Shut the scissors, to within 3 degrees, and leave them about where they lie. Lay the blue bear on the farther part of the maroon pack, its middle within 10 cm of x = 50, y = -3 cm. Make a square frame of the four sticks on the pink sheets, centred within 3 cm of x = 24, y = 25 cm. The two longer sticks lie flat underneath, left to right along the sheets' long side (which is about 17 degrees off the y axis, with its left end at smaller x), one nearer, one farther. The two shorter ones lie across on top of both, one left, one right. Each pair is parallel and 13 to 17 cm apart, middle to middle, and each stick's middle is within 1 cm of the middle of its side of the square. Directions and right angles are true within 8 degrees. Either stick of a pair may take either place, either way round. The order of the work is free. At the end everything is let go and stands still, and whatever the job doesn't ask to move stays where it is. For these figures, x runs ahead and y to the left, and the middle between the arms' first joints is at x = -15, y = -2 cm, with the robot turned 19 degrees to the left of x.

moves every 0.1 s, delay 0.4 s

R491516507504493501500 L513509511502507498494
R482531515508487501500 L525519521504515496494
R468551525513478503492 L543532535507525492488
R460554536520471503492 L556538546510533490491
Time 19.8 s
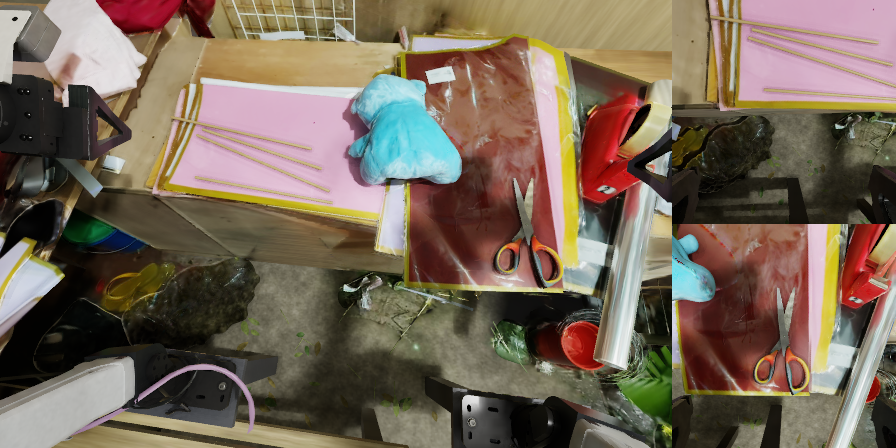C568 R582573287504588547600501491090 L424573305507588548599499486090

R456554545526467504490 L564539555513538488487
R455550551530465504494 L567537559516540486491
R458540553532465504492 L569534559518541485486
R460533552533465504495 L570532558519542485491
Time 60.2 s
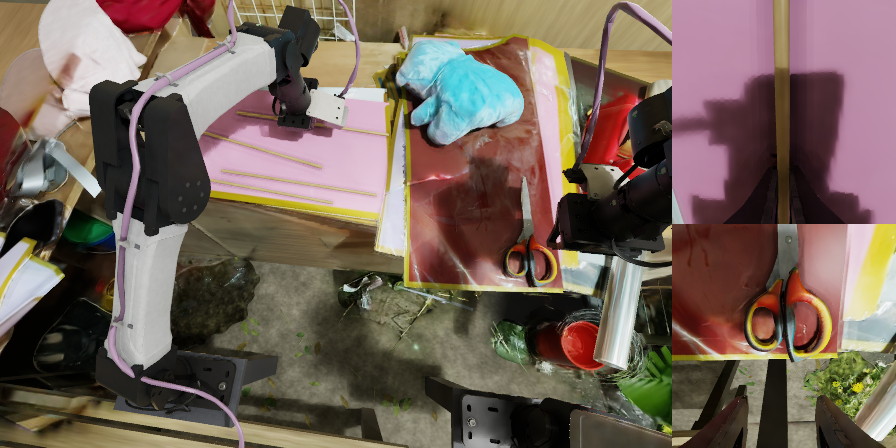C568 R580619282500600499599499484033 L478642362508596527481528406005

L502444501508499497495
L504448502508500496495
L504456500506500497495
L504470500504500498495
L503481500502500499495
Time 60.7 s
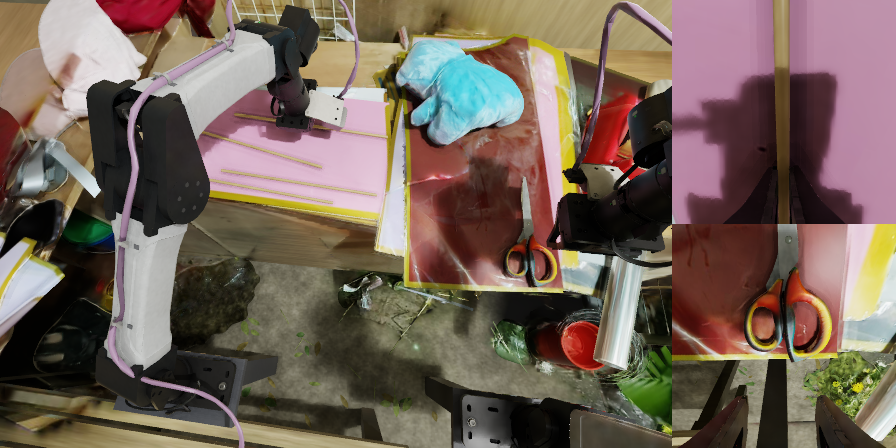C568 R580619282500600499599499484033 L477640361507596525481526405005

L503488500501500499495
L503496500499500500495
L503501500
L503503500
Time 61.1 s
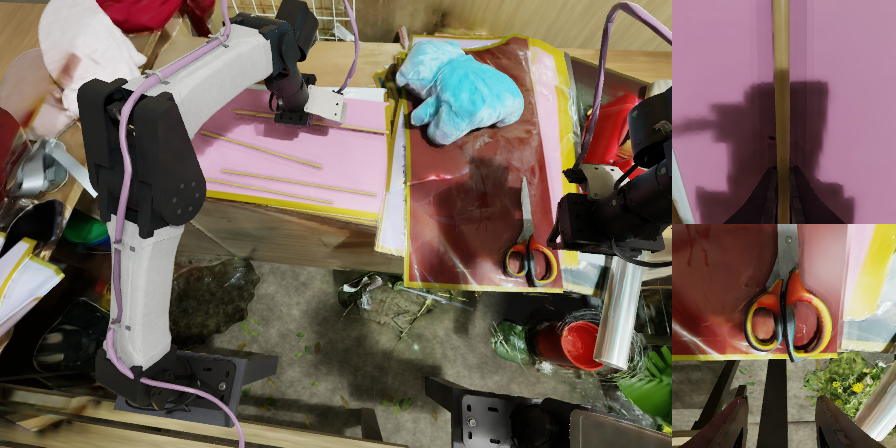C568 R580619282500600499599499484033 L477638361508596526481527406005

L503495501
L503494502
L503494501
L503494501
L503494501
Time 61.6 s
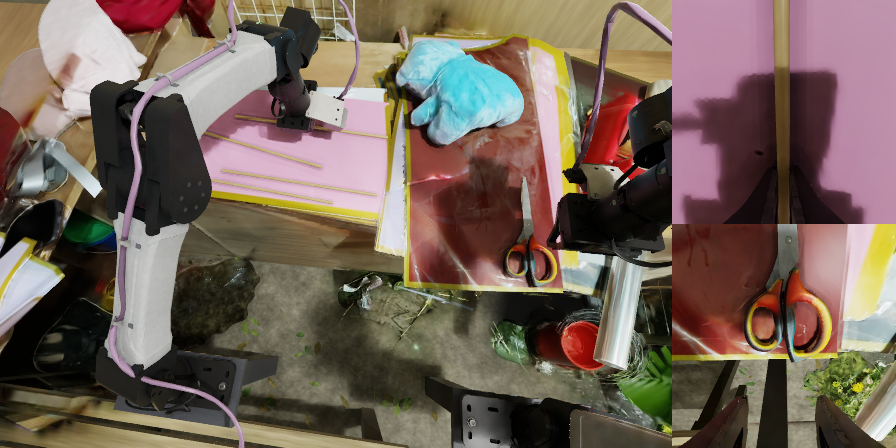C568 R580619282500600499599499484033 L477642360507597524481524405005

L503494501
L503494501
L503494501
L503493501
L503493501
L503493501
L503494501
L503494501
L503494501
L503494501
L505495501500501499495
L506496501
L506498501
L506500501
L506500501500501498515
L506500501500501498515
L506487501501501498513
L504475497501501498500
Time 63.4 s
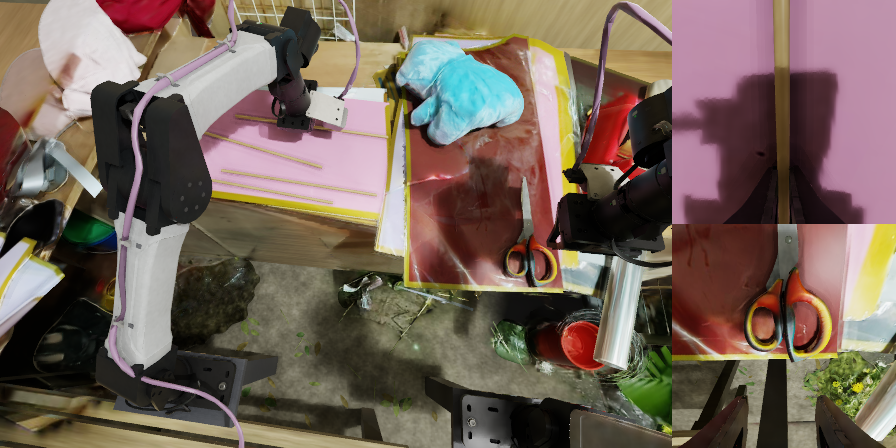C568 R580619282500600499599499484033 L477642361507597524481525405005

L504466496502501497500
L504456497505501496500
L496454484499501498500
L487452471494501500500
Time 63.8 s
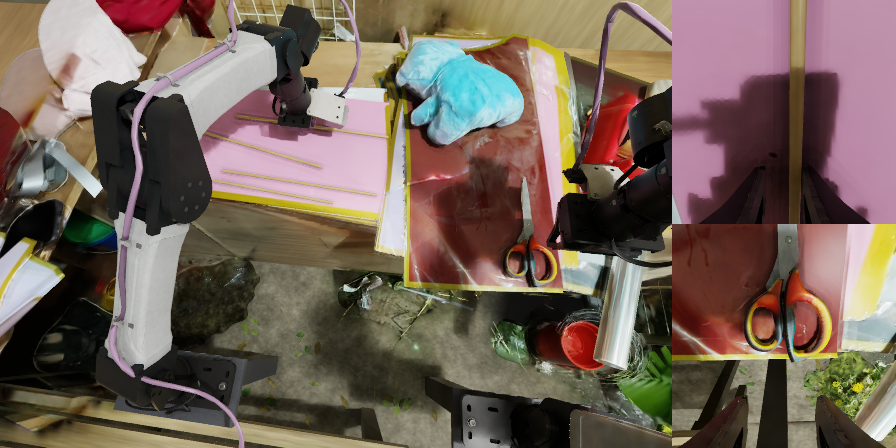C568 R580619282500600499599499484033 L478641362508596526482527405019

L471453449490501501505
L458458431488501501505
L448463419488501501507
L447463423490501499500
L458468440494502498500
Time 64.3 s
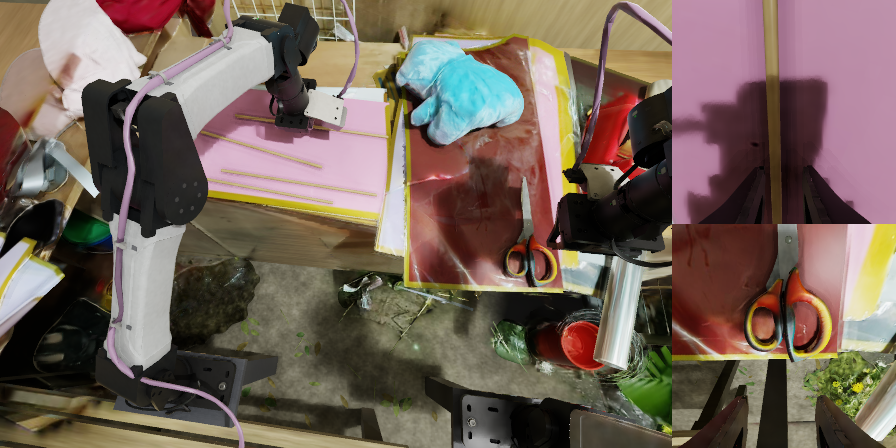C568 R580619282500600499599499484033 L476639355507598519481520404021

L469475454496503498500
L485487474499504498500
L495497487501504498500
L500501498503503497500
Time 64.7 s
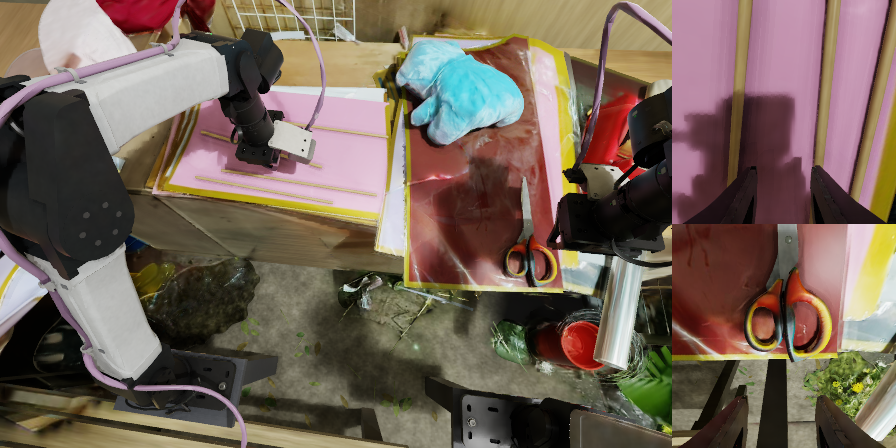C568 R580619282500600499599499484033 L458635328503600502483502401028

L502502503504502497500
L502501505504502497500
L502501504503502497500
L501499503502502498500
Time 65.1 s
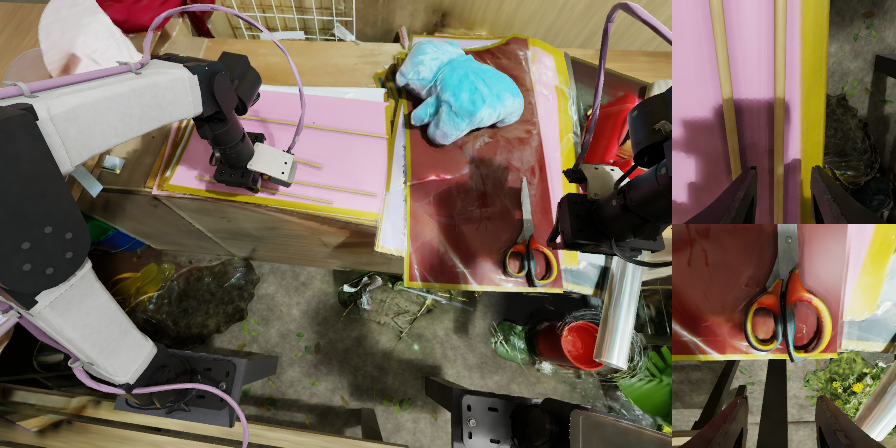C568 R580619282500600499599499484033 L454638321503600497481498402028

L501498501
L500494501
L500492500
L500491499
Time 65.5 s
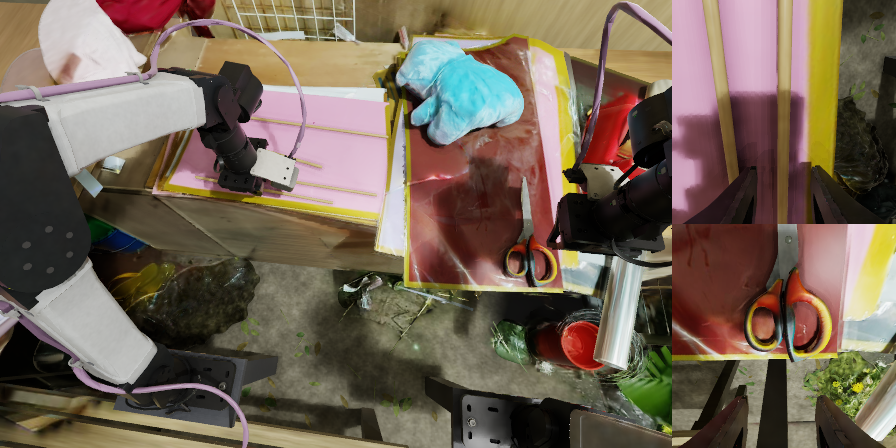C568 R580619282500600499599499484033 L454641322504600500481501402028

L500491499
L499491498
L499490498
L499490498
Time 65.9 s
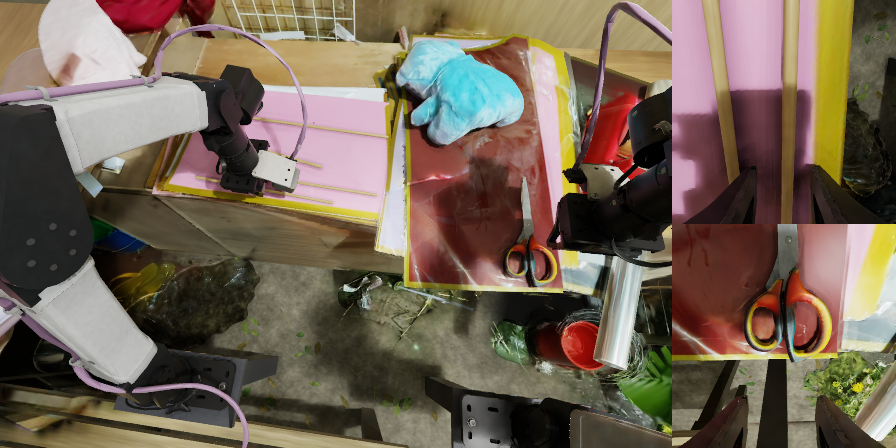C568 R580619282500600499599499484033 L454642322504600501481502402028

L499491499
L500491500
L501491502
L501491504
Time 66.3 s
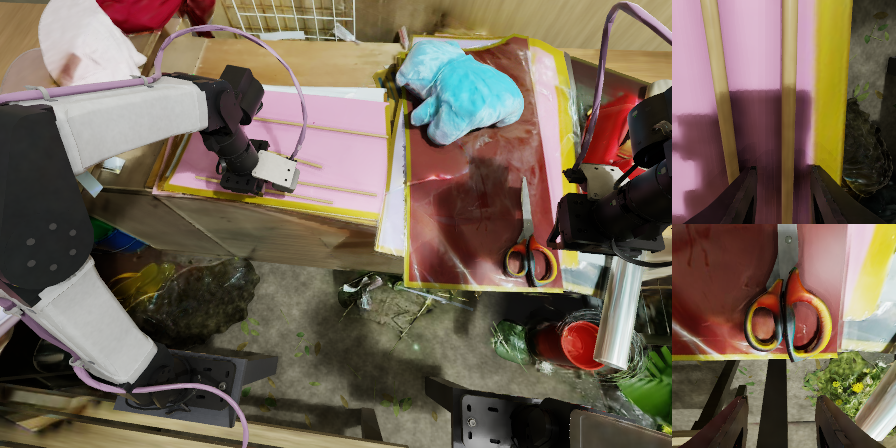C568 R580619282500600499599499484033 L454642322504600500480501402028

L501491505503500499500
L501493505503500499500
L501496503
hold
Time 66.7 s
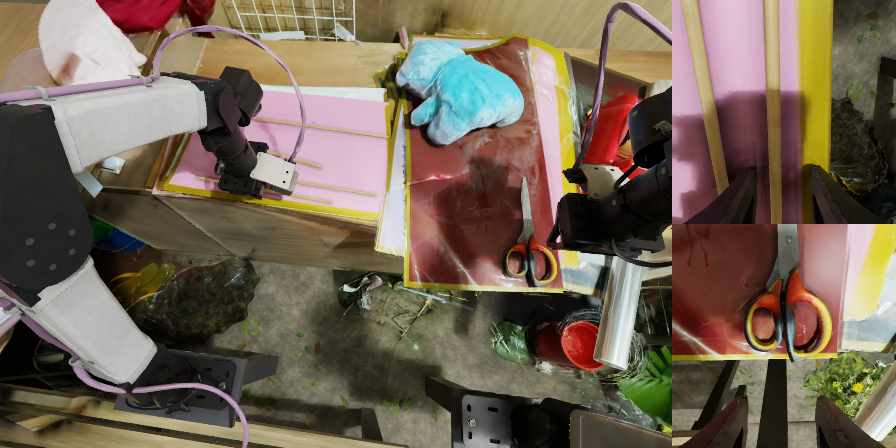C568 R580619282500600499599499484033 L454642321504600498479499402028

hold
hold
hold
hold
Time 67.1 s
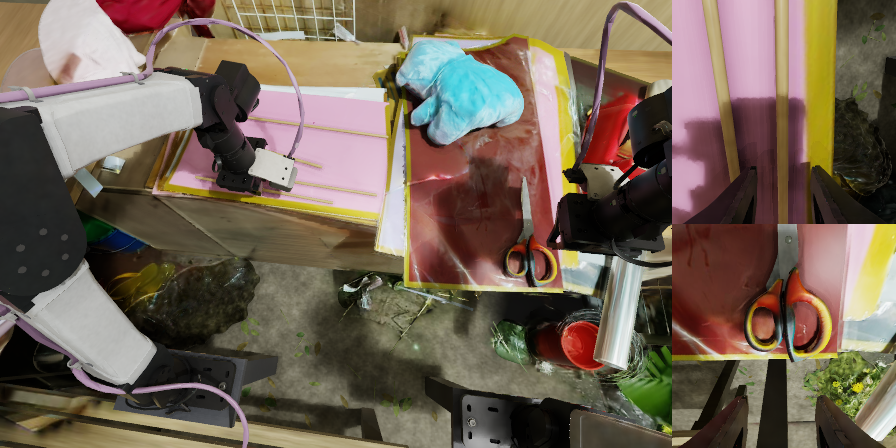C568 R580619282500600499599499484033 L454640322505600501479502402028

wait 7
L500506500
L500510500
L500514499
L499518497
L498522494
L498524492497500501500
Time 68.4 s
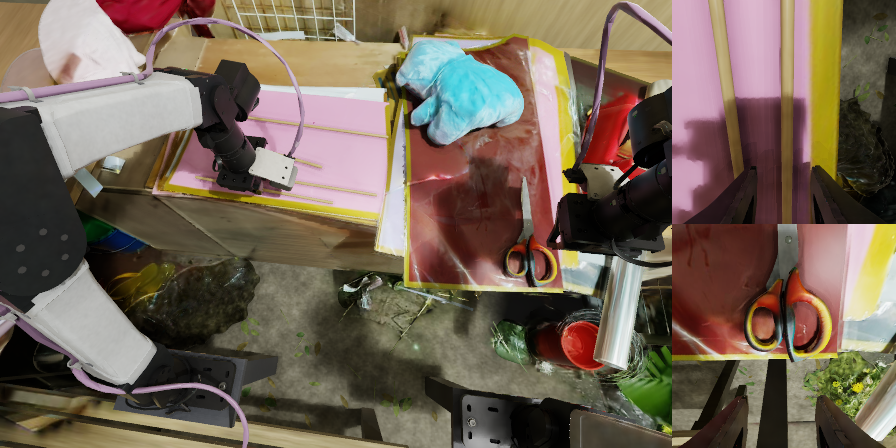C568 R580619282500600499599499484033 L454640323506600502479503402028

L498523492496500501500
L498522493496500501500
L498518493496500501500
L498516492496500501500
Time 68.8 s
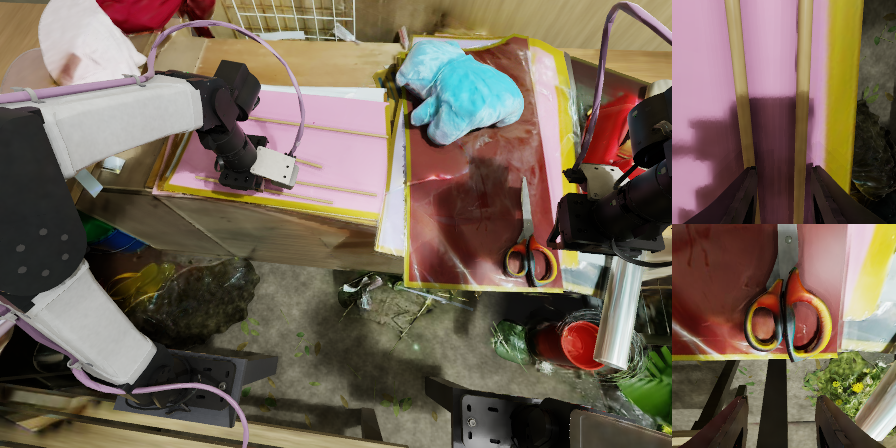C568 R580619282500600499599499484033 L455641324507600505479506402028

L497515491495500501493
L497515490495500501493
L497514490495500502474
L497514490495500502478
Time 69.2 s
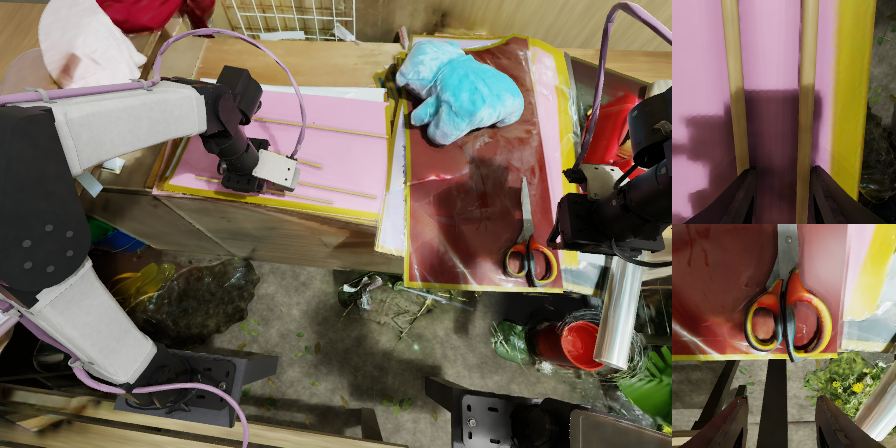C568 R580619282500600499599499484033 L455643324507600506479507402028

L497513491496500502492
L497511492496500502495
L497511492496500501495
L497510492496500501495
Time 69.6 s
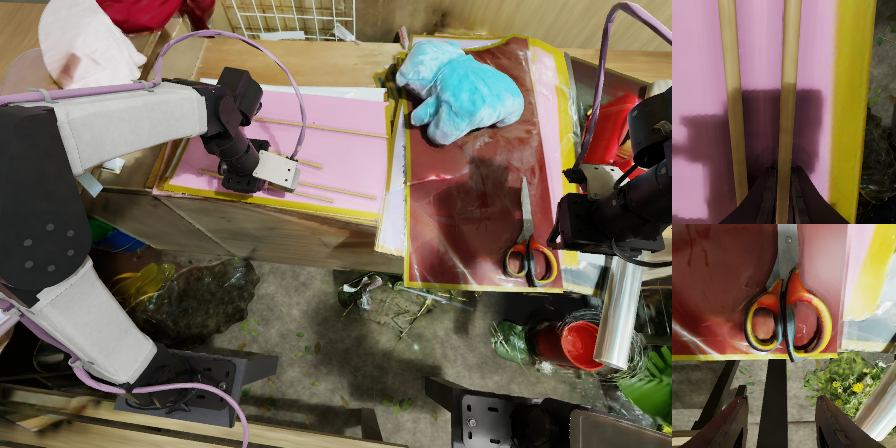C568 R580619282500600499599499484033 L455644324507600505479506402005

L497485492496499501495
L497460492496499501495
L497447493496500501495
L499436498
L508443503
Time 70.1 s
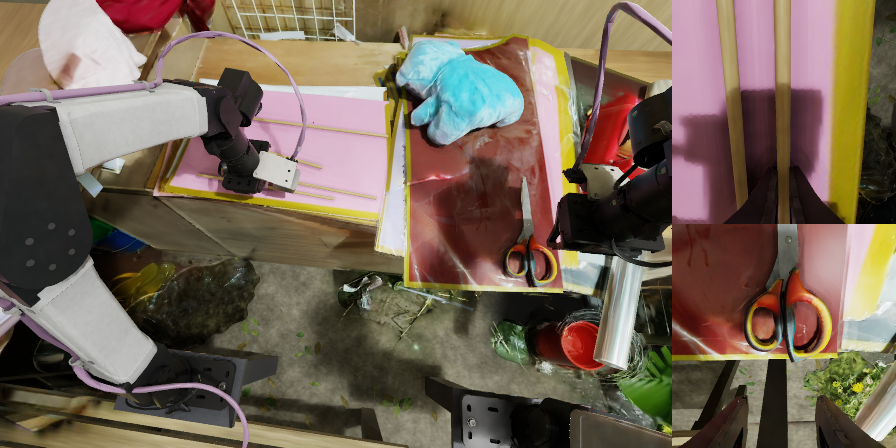C568 R580619282500600499599499484033 L455644324507600505479506402005

L515454504
L529468510502488499495
L542478514501476499495
L549488518500455498495
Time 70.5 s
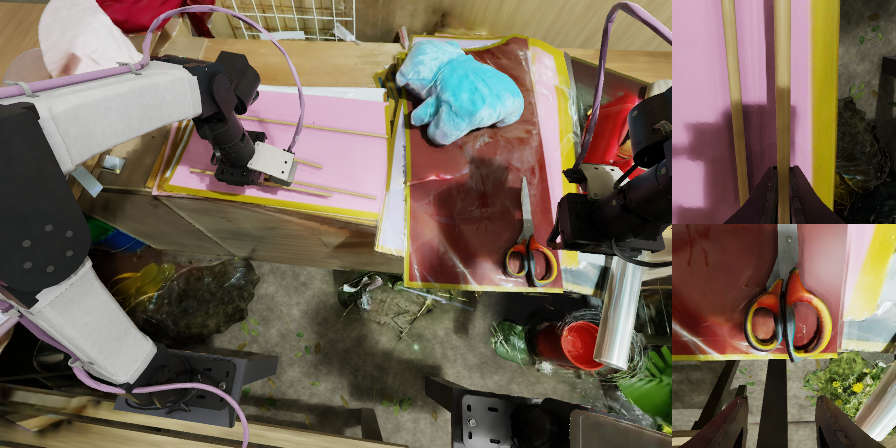C568 R580619282500600499599499484033 L455634323505600499479500402005

L550493519499438497495
L547492520500426497495
L547488523501419497495
L547487525504416496495
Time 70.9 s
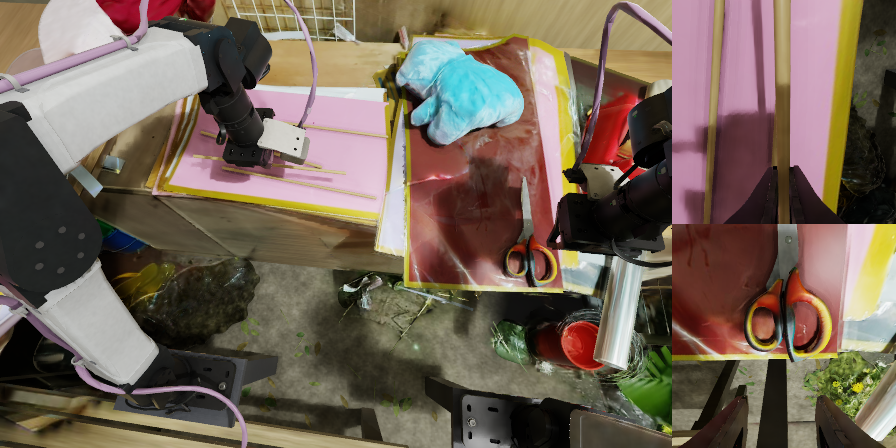C568 R580619282500600499599499484033 L466628328506600502494503400005

L546488524505414495495
L536491520507424494495
L529493518508435493495
L515500514506455496496
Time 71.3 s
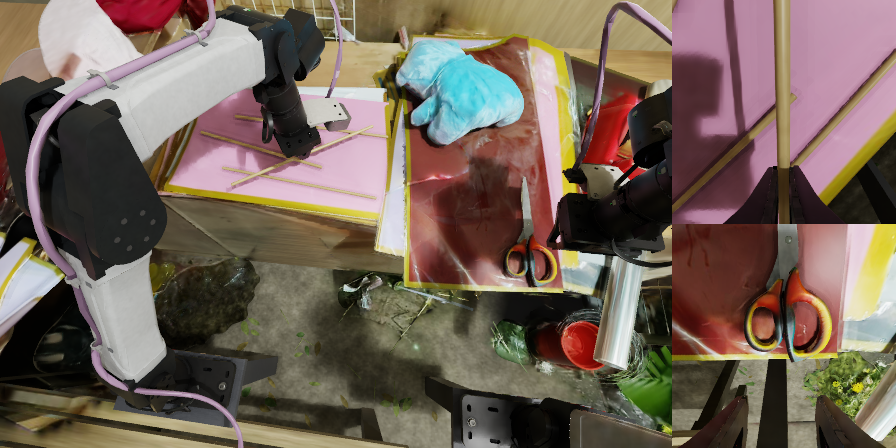C568 R580619282500600499599499484033 L482629335507600506558501419005

L507505514505472499495
L503510514504484501495
L502512512503491502496
L502509512504495502495
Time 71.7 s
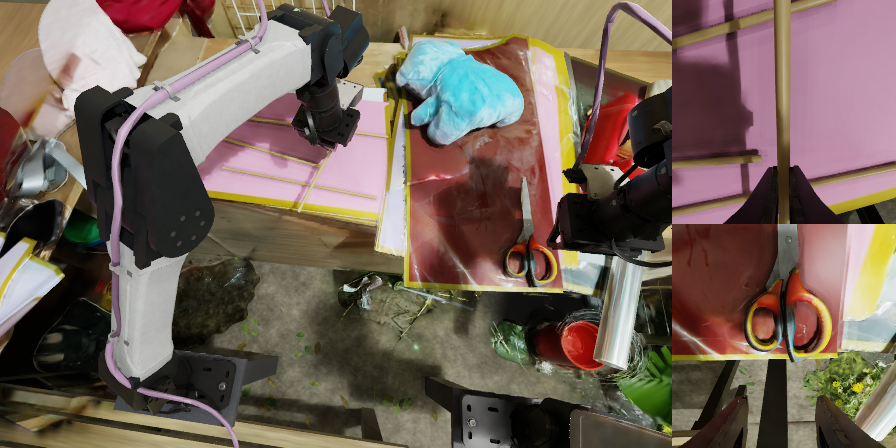C568 R580619282500600499599499484033 L493631337505599510595499468005

L503504512504497501495
L503498512506498501495
L503494512506498500495
L503491512506498500496
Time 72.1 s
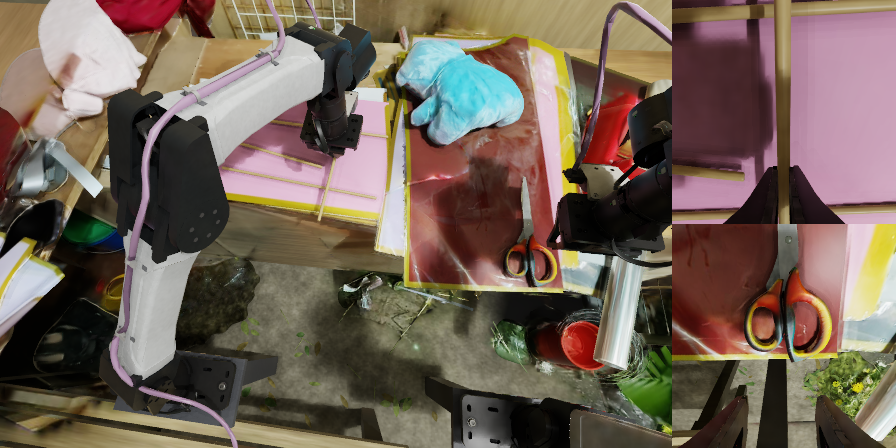C568 R580619282500600499599499484033 L493639337501600508598500479005

L502491511506498500496
L502491510506498500496
L502490510506498500495
L502491509505499501495
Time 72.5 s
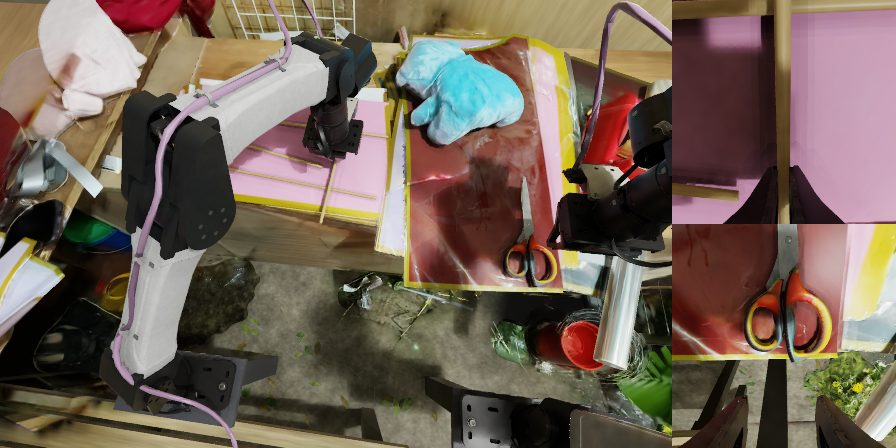C568 R580619282500600499599499484033 L493641338501600508598500479005

L501491508505499501495
L501491508505499501495
L500493506504499500495
L501493505
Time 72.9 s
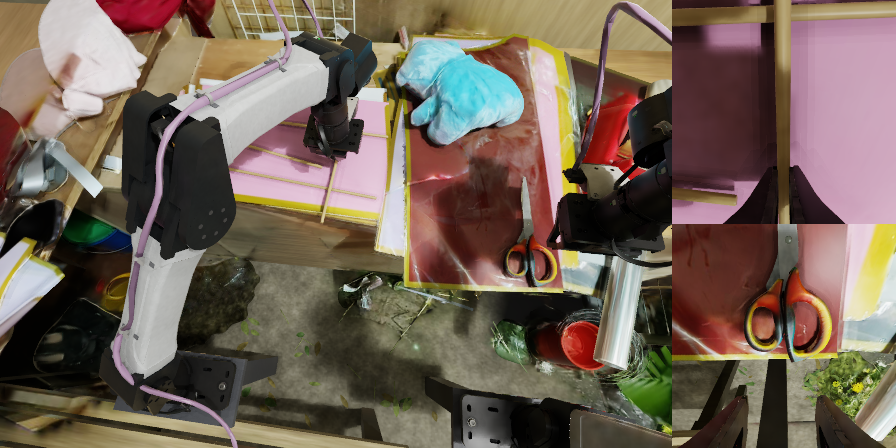C568 R580619282500600499599499484033 L493641338501600509598500480005

L502493503
L502494502
L502494501
L502494501
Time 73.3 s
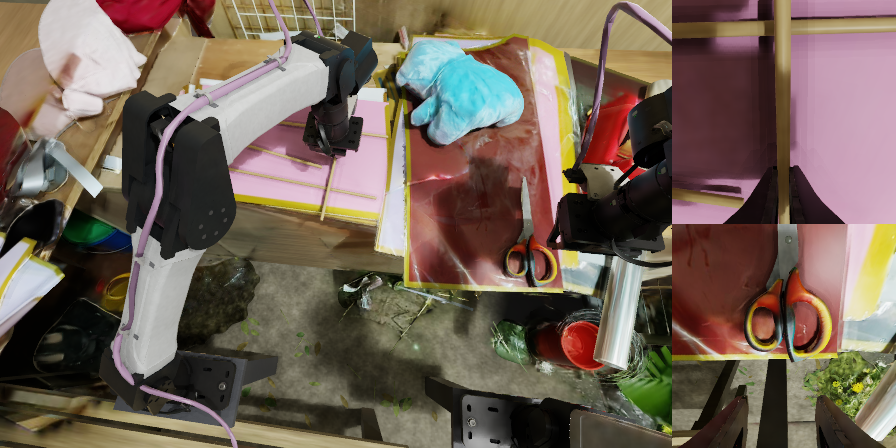C568 R580619282500600499599499484033 L493640340500599512598502481005

L502495500
L502495500
L501495500
L501495500
L501495500
L501495500
L501496500
L501497500
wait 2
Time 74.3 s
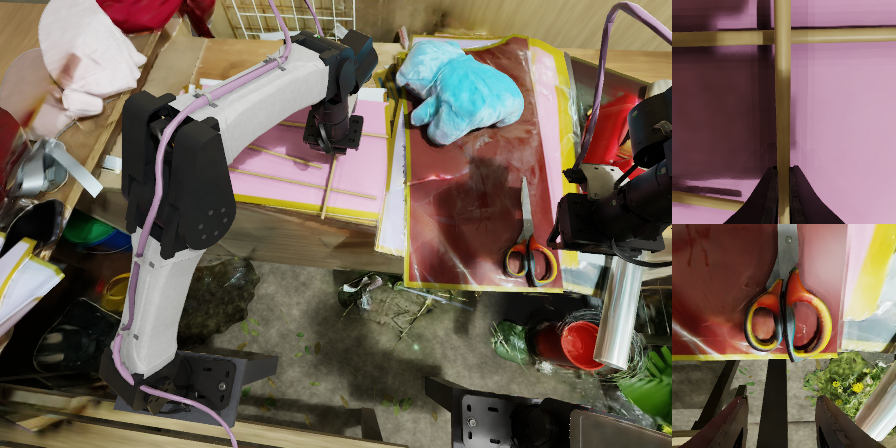C568 R580619282500600499599499484033 L493640340500599513598502481005

hold
hold
L500505497
L500510495499501500495
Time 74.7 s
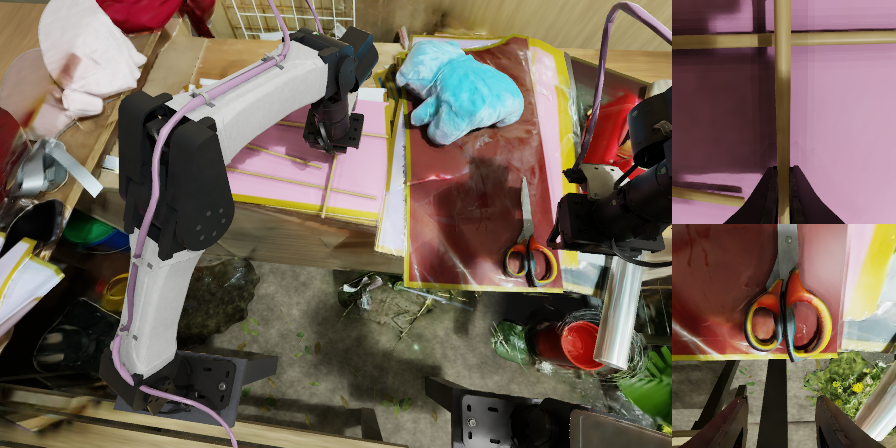C568 R580619282500600499599499484033 L493639340501599513598502481005

L499513495
L498515495
L499513496
L499510497
L498508496
L498508495
L498509495
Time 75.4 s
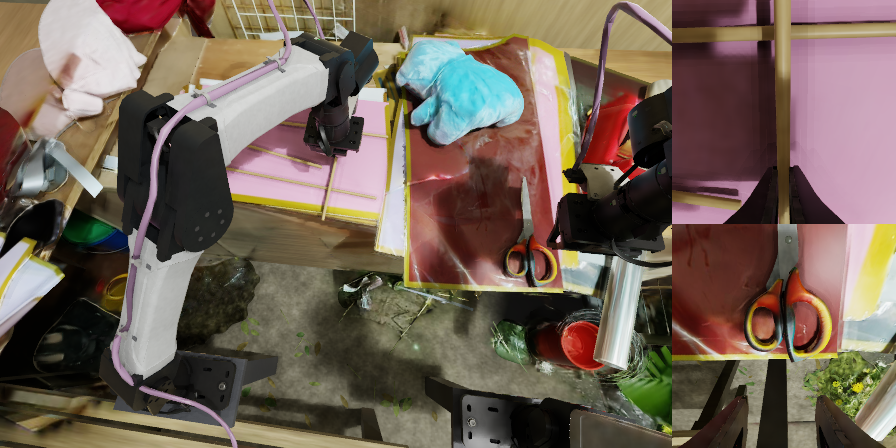C568 R580619282500600499599499484033 L493640340501599513598502481005

L497509495
L498507496
L498504497
L500502499500500500515
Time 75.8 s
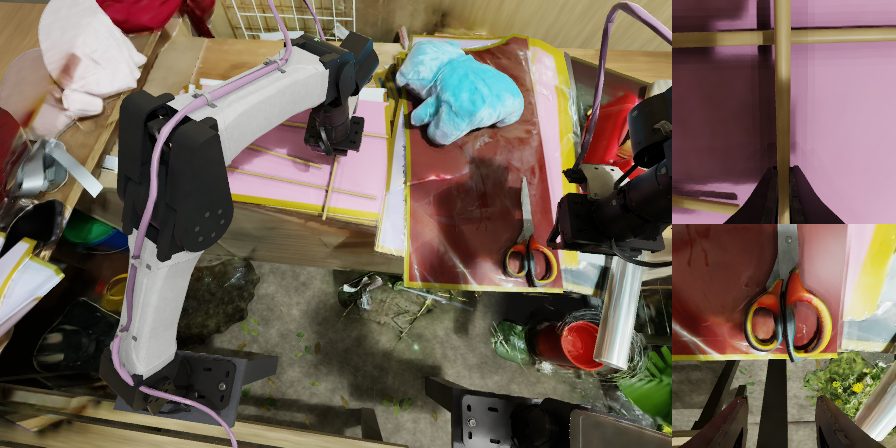C568 R580619282500600499599499484033 L493641340501599514598502481005

L499501499500500500515
L500486500500500500513
L500470501
L501459501502500499500
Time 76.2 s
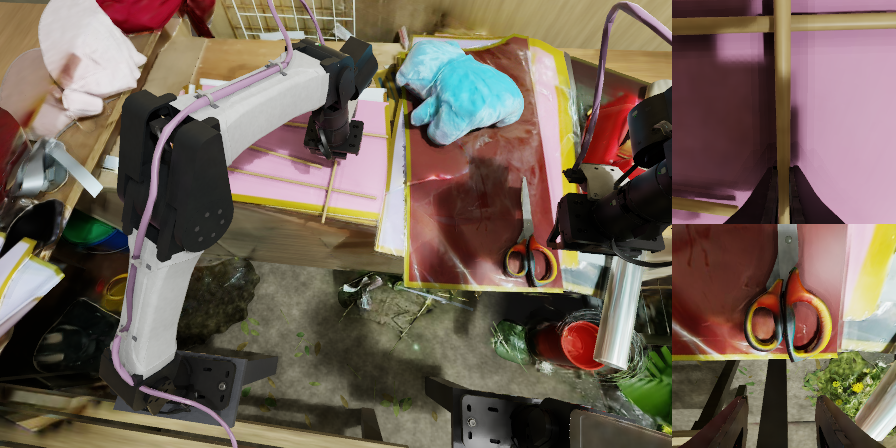C568 R580619282500600499599499484033 L493642339501599512598502481007

L501455502505500497500
L488465501502490498500
L476476503499480498500
L456490506495461498500
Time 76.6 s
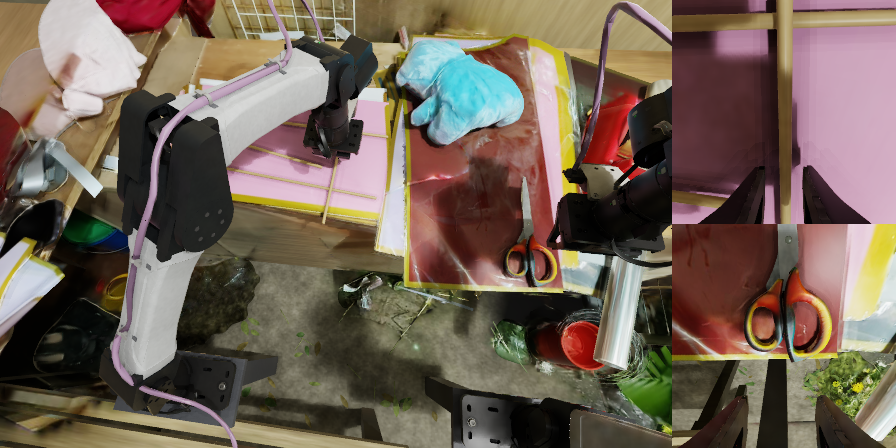C568 R580619282500600499599499484033 L494638340501599513598501481019

L439498511492446498500
L427499513491435497507
L425499511490431495507
L429499508491430494506
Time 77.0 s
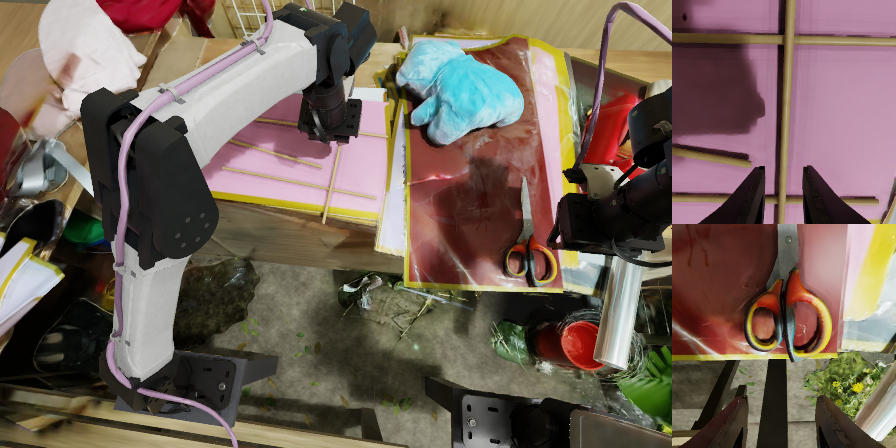C568 R580619282500600499599499484033 L490628340503599515600498493019

L433498505492430493500
L446500502493439494500
L457502500494449495500
L476511497495467497500
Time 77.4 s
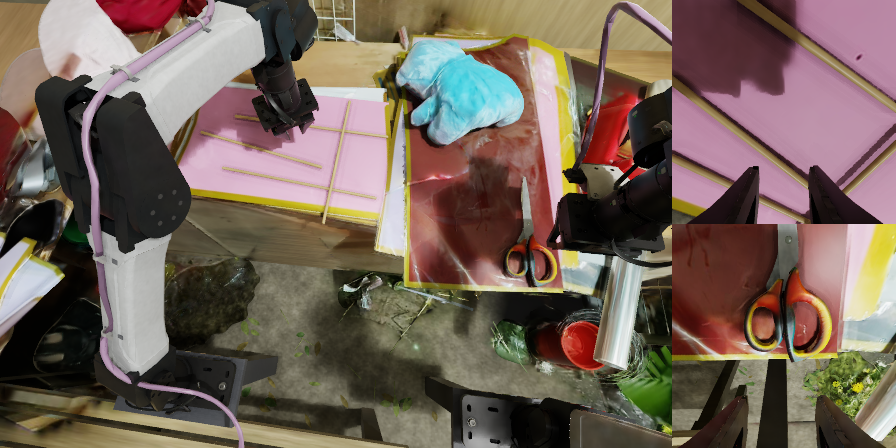C568 R580619282500600499599499484033 L467629346499600508583496555027

L490519494495481498500
L498524494496491499500
L500524498498495500500
L499522500499497500500
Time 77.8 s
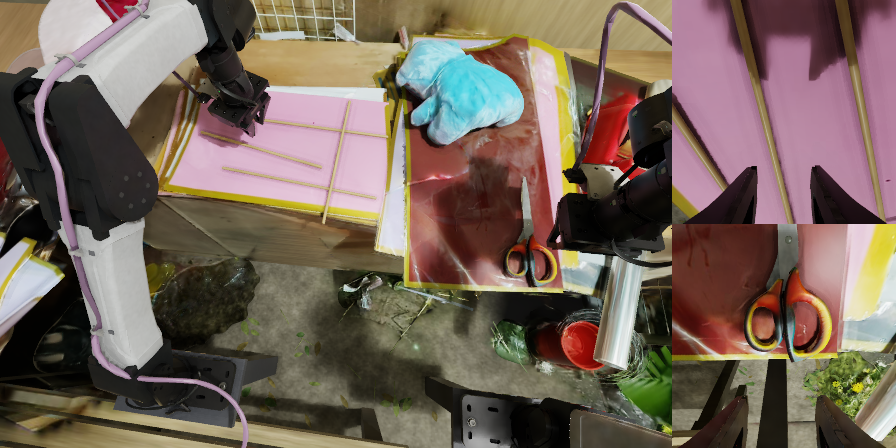C568 R580619282500600499599499484033 L450629349501600505542495590028

L499521501
L499518500
L499515499
L499513498498498501500
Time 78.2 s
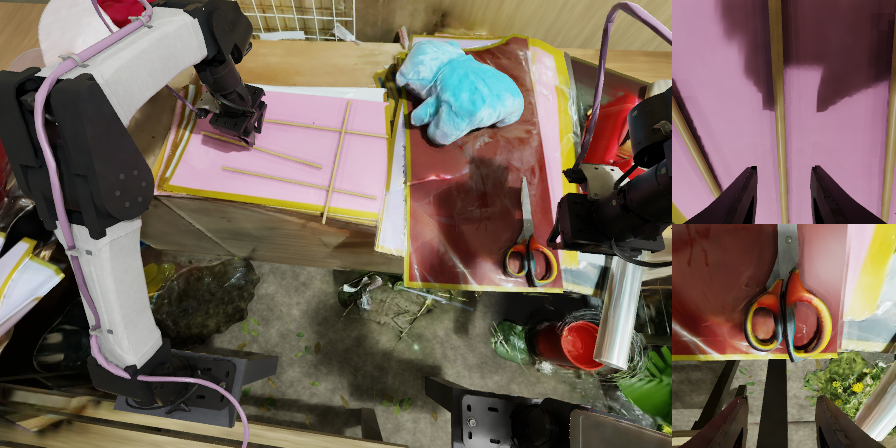C568 R580619282500600499599499484033 L450635347502600503537497593028

L498511497497498501500
L498510497497498501500
L498509496497498501500
L498509496497498501500
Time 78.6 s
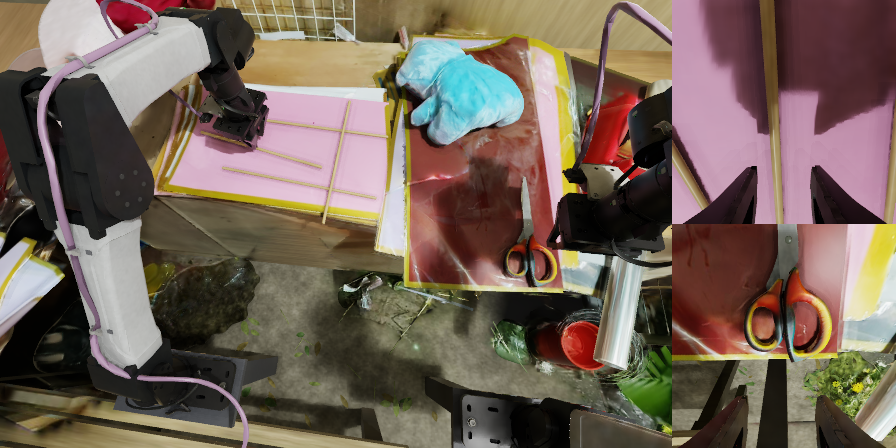C568 R580619282500600499599499484033 L450637348502600504537495593028

L498509496497499501500
L498509497497499501500
L498509497497500501500
L498508497497500501500
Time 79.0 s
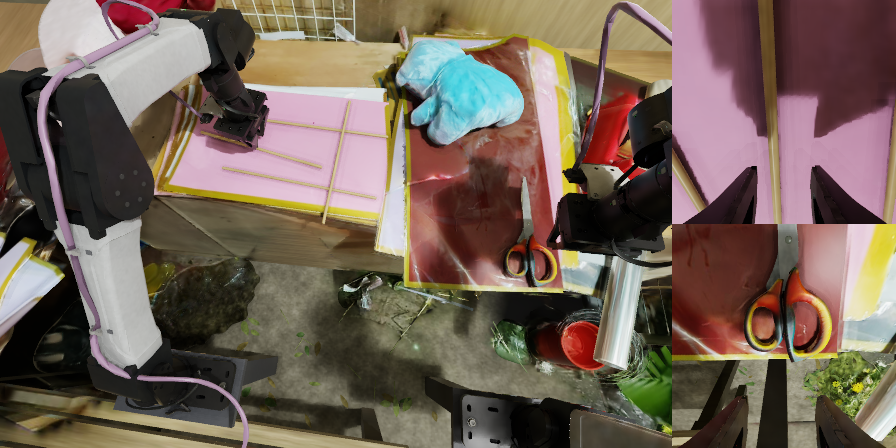C568 R580619282500600499599499484033 L450638348503600504536495593028

L498507497
L498503498
hold
hold
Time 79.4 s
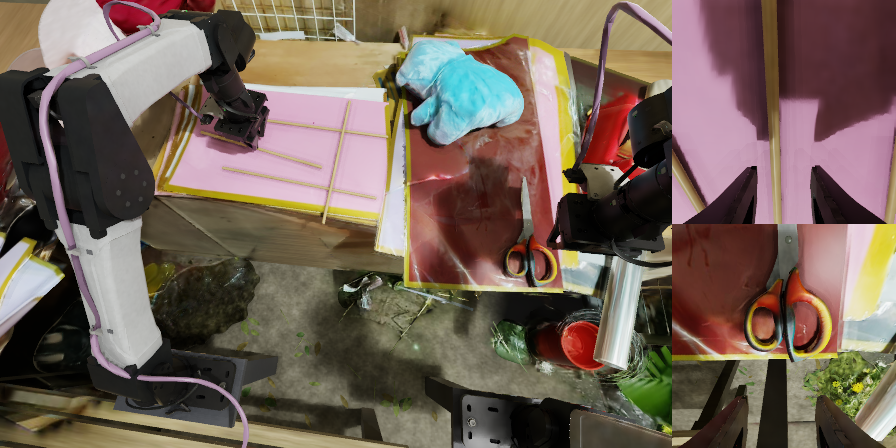C568 R580619282500600499599499484033 L450639348502600503535496594028

hold
hold
hold
hold
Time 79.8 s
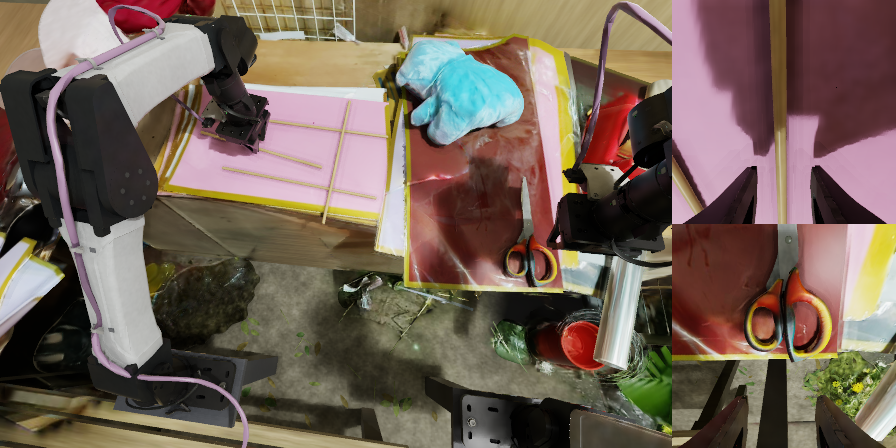C568 R580619282500600499599499484033 L450640347502600502535498594028

L500503501
L500507500
L500512500
L500515500
L500516502
L500515503
L500514502
L500515502
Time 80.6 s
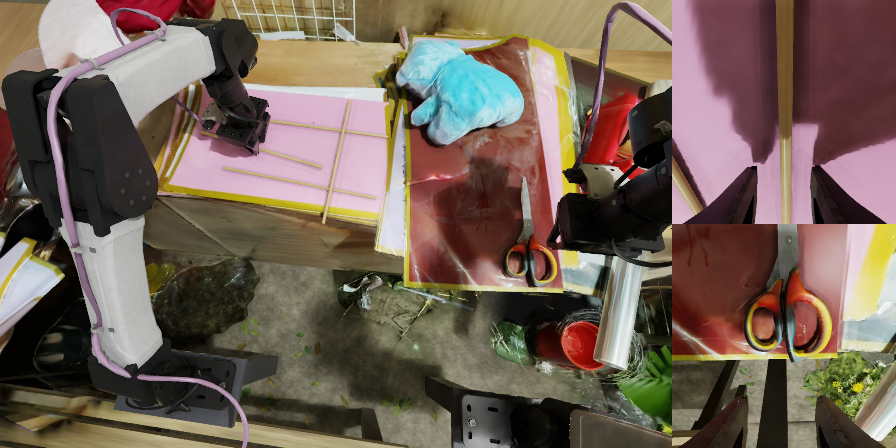C568 R580619282500600499599499484033 L450642346502600501535499594028

L500515502
L500514501
L500514501501500500495
L500514500501500500495
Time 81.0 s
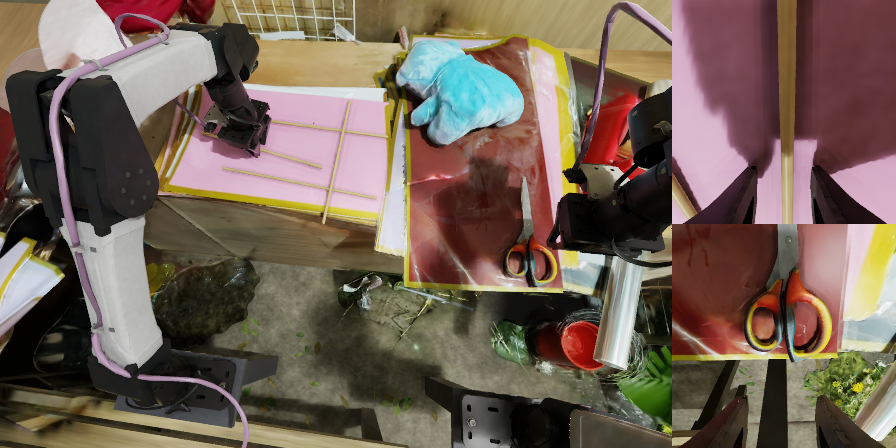C568 R580619282500600499599499484033 L450643346502600501535499594028

L499514500500500500474
L499514500500500500476
L499514496498500501491
L499514495
L499514495
L498513495
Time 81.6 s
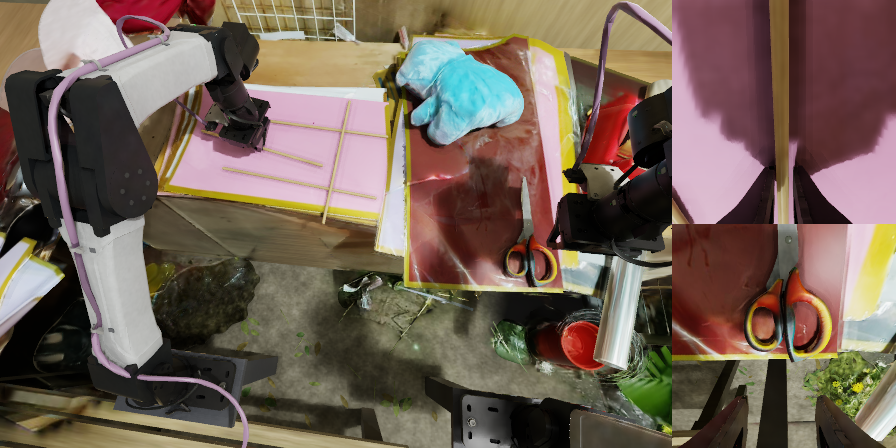C568 R580619282500600499599499484033 L450643348503600504535495593005

L498488495
L498463495
L498449495499500501496
L500440499
L500452497502500500496
L501462495503500499496
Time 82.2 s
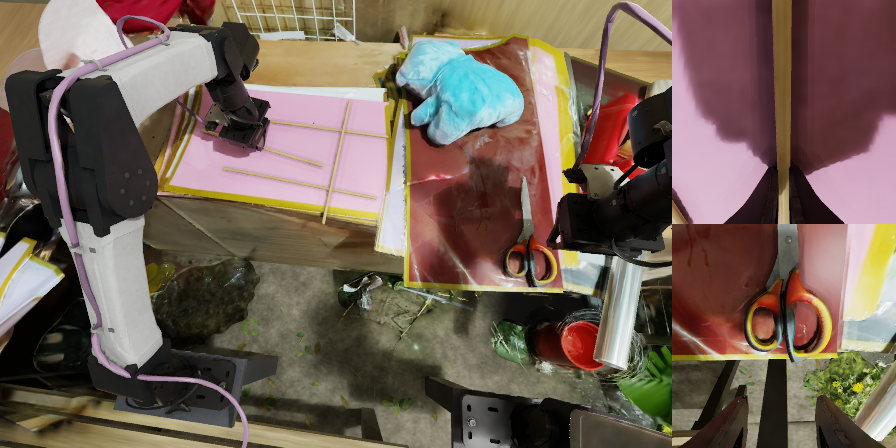C568 R580619282500600499599499484033 L450642347502600502535498594005

L503472495503510500496
L507474498505520500496
L509474500506539501496
L511474502507554502496
